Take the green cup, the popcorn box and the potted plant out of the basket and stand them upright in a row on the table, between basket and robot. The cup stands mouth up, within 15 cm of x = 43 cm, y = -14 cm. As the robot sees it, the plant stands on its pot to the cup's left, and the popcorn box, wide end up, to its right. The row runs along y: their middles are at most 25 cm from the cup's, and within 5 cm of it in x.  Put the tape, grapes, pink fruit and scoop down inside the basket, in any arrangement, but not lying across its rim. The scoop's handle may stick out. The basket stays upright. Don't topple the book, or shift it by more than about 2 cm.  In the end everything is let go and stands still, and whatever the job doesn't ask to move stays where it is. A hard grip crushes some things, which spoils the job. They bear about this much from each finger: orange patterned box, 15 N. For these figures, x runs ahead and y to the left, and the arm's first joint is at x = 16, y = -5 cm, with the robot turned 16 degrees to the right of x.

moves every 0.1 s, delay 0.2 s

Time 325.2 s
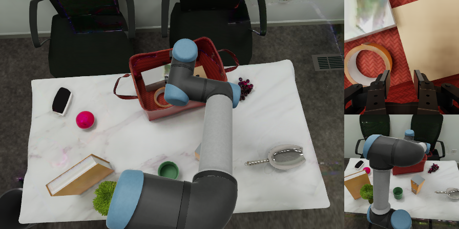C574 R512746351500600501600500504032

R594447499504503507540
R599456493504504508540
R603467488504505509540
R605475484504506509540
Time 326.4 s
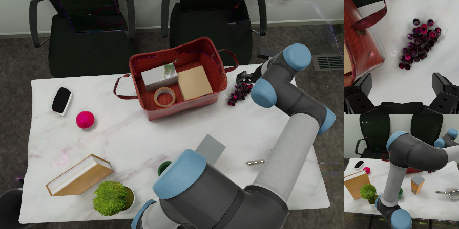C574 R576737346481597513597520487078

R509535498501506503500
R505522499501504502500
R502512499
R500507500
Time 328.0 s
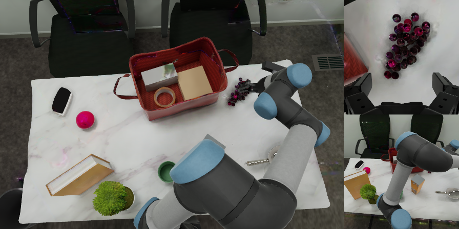C574 R581752345478596517594525478078

R493535507
R492535507
R492533506
R492530506
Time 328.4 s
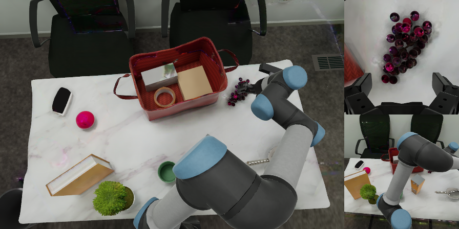C574 R580759346478596517594525478078

R492529506
R492528506
R492526505
R493524505
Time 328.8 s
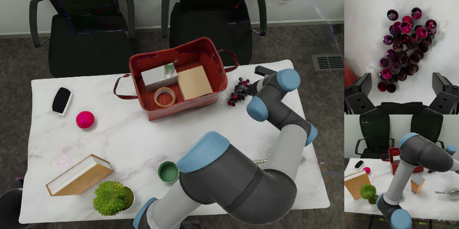C574 R579766348478596517594525478078

R494518503500499500484
R495512503500499500484
R496508502500499500475
R497505502500499500475
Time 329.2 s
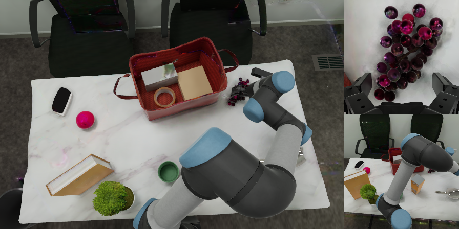C574 R578772349478596517594525478078

R498502501500499500482
R498501501500499500485
R499499501500500500489
R499498500500500500490
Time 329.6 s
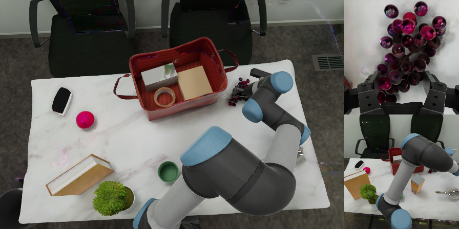C574 R577773349478596517594525479054

R499498500
R499497500
R501491499
R502485498
R506471496
R509458494
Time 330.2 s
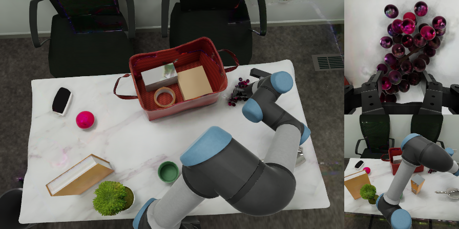C574 R577773349478596517594525479047

R511455494
R511456494
R508466496
R506476498
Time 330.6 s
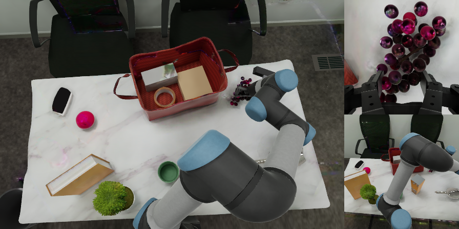C574 R578766347477596516594526479047

R504484499
R503489500
R503492501
R502496501
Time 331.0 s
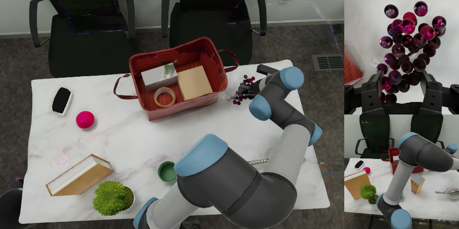C574 R579760346477596516594526479047

R501499501
hold
R500502500
R500502500
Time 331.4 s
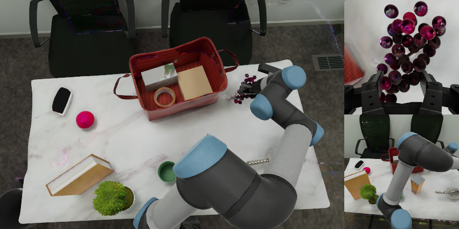C574 R580758346478596517594525479047

R500502500
R499502500
R499502500
R499502500
R499502499
R499502499
R499502499
R499502499
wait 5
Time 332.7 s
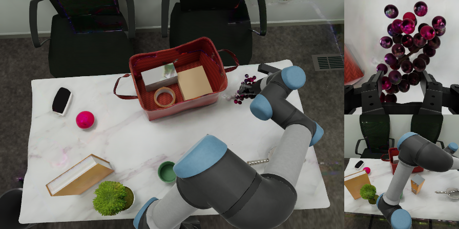C574 R580759346478596517594525479047

hold
R501494501500502499460
R502489502500503499490
R503472504499509498490
R505456507499513498490
R506434510498521497490
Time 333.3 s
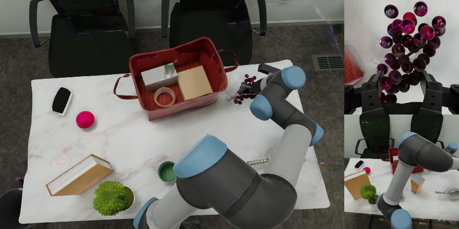C574 R580759346478596517594525477047

R507417513498527496490
R495407518498537494490
R483403523499545492490
R461413528500553490490
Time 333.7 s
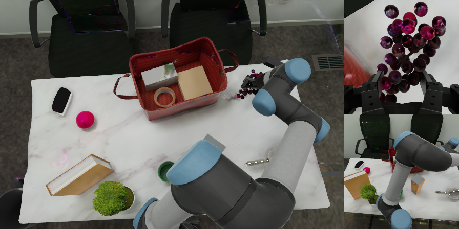C574 R581746348483597518590523463047

R442424533501559488490
R426441535502562487490
R415454537503563486490
R407467537504563486490
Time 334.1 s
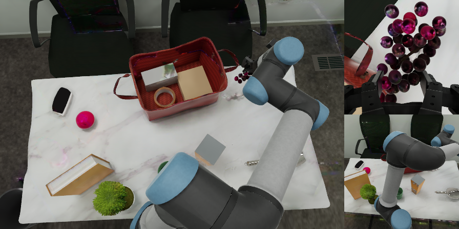C574 R574727355498598519568515429047

R402477537505564486490
R400490535506566487490
R398503534507569489490
R407524528509569493490
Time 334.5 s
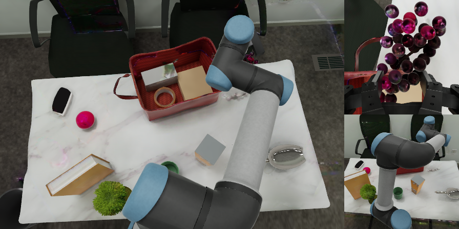C574 R554719363519597516526511404047

R415543522511570497490
R433565513513565503490
R450581505516560507490
R466585499515549508490
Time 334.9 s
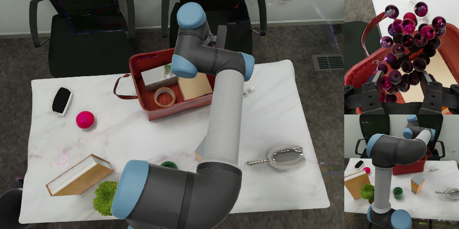C574 R533723370531595508476516404047

R478582496514539508490
R487571496510526506490
R492560496506516504490
R495548498504509503490
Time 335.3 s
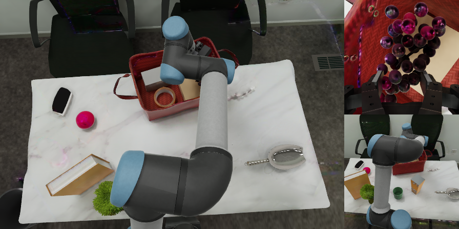C574 R524742370529596506437524426046

R497540498502504502490
R498532499
R499527500
R500519500
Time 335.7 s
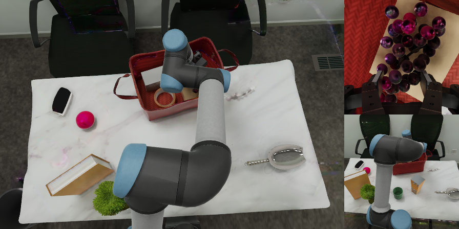C574 R522755370527596508429525434046

R500512500
R500506500
R501503500
hold
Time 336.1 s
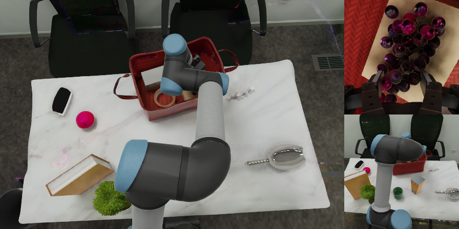C574 R522760370526596508429525435046

hold
hold
hold
hold
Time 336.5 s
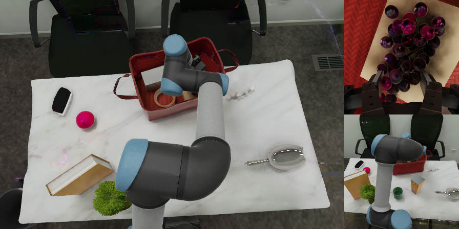C574 R522761370526596508428525435046

hold
R500499500500500499523
R499500500500500499523
R499499500500500499523
R499499500500500500523
R497493500500500500518
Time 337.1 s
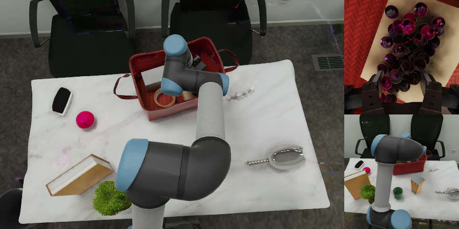C574 R522761370526596508428525435048

R496487499
R492472498
R489458497
R496446492500498502500
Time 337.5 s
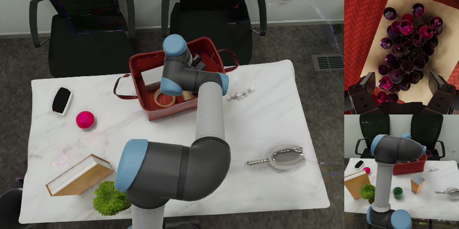C574 R522760369527596507428525435069

R503439487499495503500
R519431477498491506500
R532425469496487509500
R546426458495482510500
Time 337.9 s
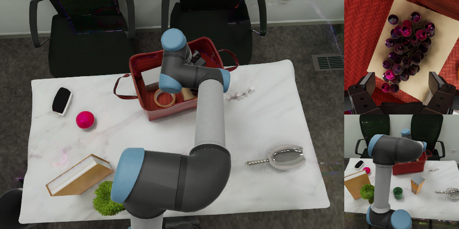C574 R521749367525596507429523433069

R555428448494479511500
R561443435494474510500
R565457425494470509500
R565476417494467506500
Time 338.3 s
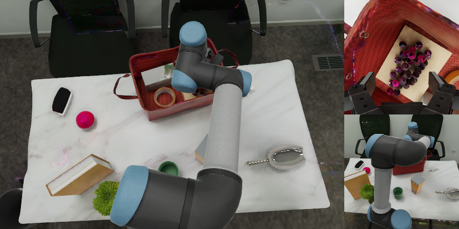C574 R531732358517598505437515424069

R565492412494465505500
R563505409495465503475
R562514408495465502475
R561521408496467502475
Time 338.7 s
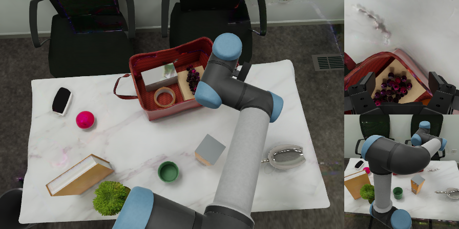C574 R546725340510599503459507409069

R561525408497469502490
R561528409497472503489
R561530410498475503500
R560532411498478504500
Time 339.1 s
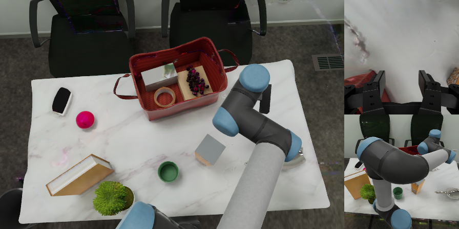C574 R561730317507600502486503401044

R560533412498480504500
R555532419499483504500
R551529426499486504500
R540523441500489503500
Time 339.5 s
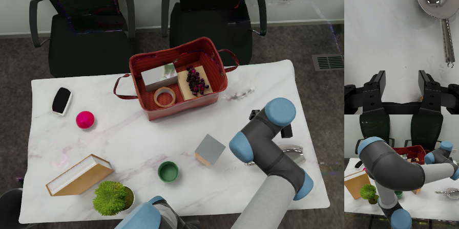C574 R576738296504600500505500400043

R530518455500492502500
R519511471500495501500
R511506483500497501500
R506503491
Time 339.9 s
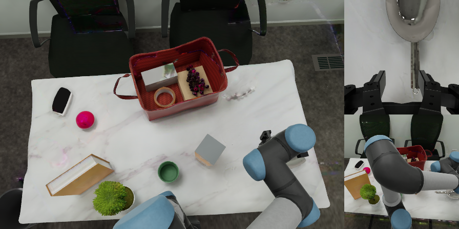C574 R587744281501600500515500401043

R503501496
R501500498
hold
hold
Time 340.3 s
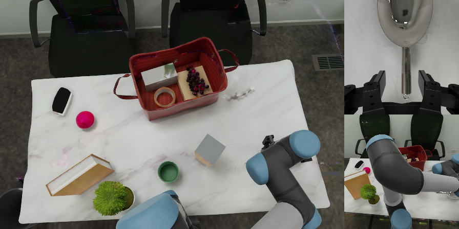C574 R589745278500600499517499402043

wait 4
R501505499
R502511497
R504521496500499500500
R505530494
R504534495
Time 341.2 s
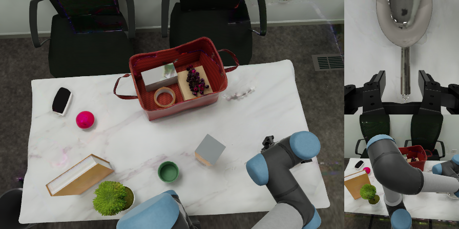C574 R589746277500600500517500402043

R503535497
R502535498
R501534499
R501531499
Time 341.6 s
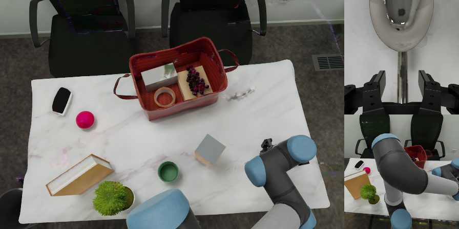C574 R590753276500600500518500402043

R500528500
R500521500500499500460
R500515500500499500460
R500510500500499500460
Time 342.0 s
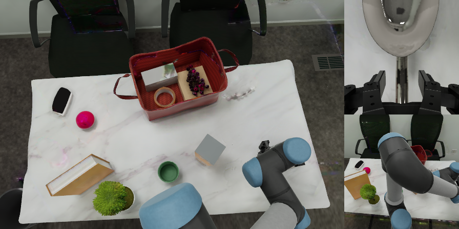C574 R590760276500600500518500402043

R500507500
R500505500500500500471
R500503500500500500482
R500498500500500500482
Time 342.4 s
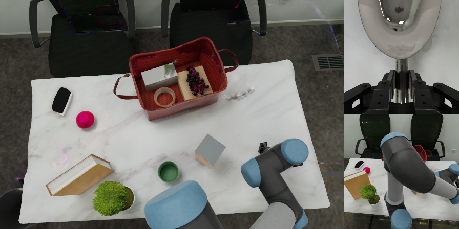C574 R590763276500600500519500402018

R500493500500500500482
R500483500
R500475500
R501464501
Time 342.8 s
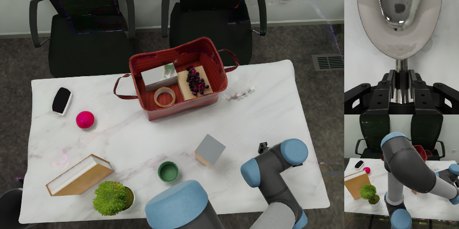C574 R590763276500600500519500402018

R501457501
R502459501
R502463501
R502473501
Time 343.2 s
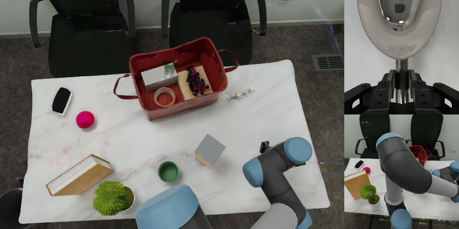C574 R589756276500600500519500402018

R501482501
R501488501
R501492501
R501494501
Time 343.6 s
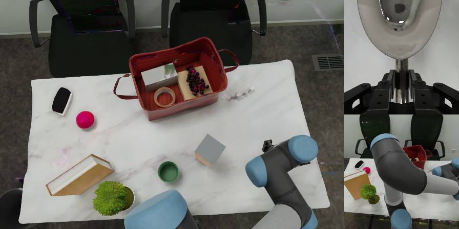C574 R589750276500600500519500402018

R502494501
R502495501
R501496501
R501498500
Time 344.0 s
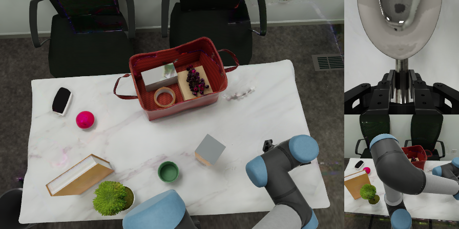C574 R590749276500600500519500402018

hold
hold
hold
hold
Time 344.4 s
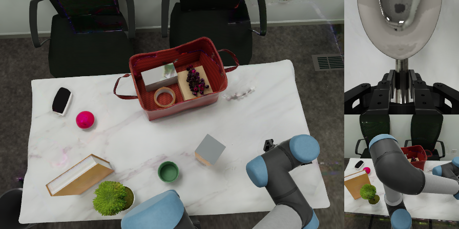C574 R590748276501600500519500402018

R497497503500496500490
R495493506501492499490
R487481515502480498490
R481470523504469497490
R471455534505453495490
R463444543507440494490
R456439554507431494490
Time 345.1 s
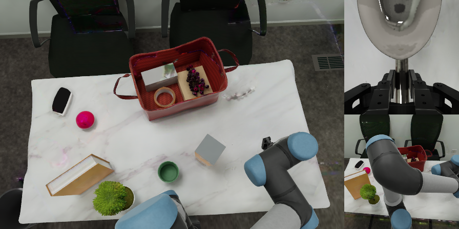C574 R588744279502600502532501405018

R451437561508424494490
R447442569507422494490
R444447574507420494490
R442454579506420495490
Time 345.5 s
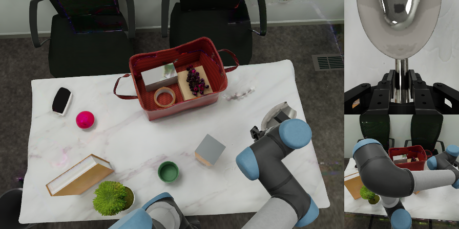C574 R578731291503600509577503436018

R440461583505421495490
R439470585503421496490
R437477587502421496490
R436488585501420495490
